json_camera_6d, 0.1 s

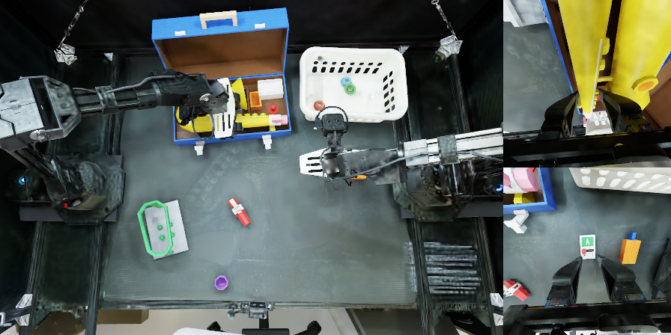R 188 -9 815, 1 -3 100, 100 -6 -1, 30. L -33 -130 846, 29 15 95, -7 -98 17, 39. Camera 860, -2 -22 -98
{"right": {"position": [0.188, -0.009, 0.815], "rotation": [-0.059, -0.998, -0.034, 0.998, -0.058, -0.015], "gripper": 0.030}, "left": {"position": [-0.033, -0.130, 0.846], "rotation": [-0.955, 0.114, 0.273, -0.068, -0.983, 0.173], "gripper": 0.039}}

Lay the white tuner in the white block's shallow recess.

{"right": {"position": [0.188, -0.009, 0.815], "rotation": [-0.059, -0.998, -0.034, 0.998, -0.059, -0.014], "gripper": 0.030}, "left": {"position": [-0.036, -0.127, 0.852], "rotation": [-0.958, 0.106, 0.265, -0.060, -0.982, 0.177], "gripper": 0.028}}
